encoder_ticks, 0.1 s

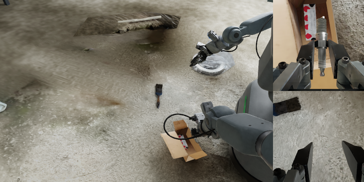R joints -81 36 4 116 65 -27 34, 371 -272 185, 57 5 -82, 9 -100 0, 40. L joints 37 -15 57 -117 -45 30 -6, 225 220 140, 19 -28 -94, -82 -57 0, 18. Camera 261 808 993, 29 -63 -72, -91 -42 0
1130,2458,2098,3364,2791,1740,2439,40,2466,1877,2691,715,1531,2391,1985,18

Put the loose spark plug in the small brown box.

1130,2458,2098,3364,2791,1740,2439,40,2472,1890,2693,709,1530,2378,1981,0
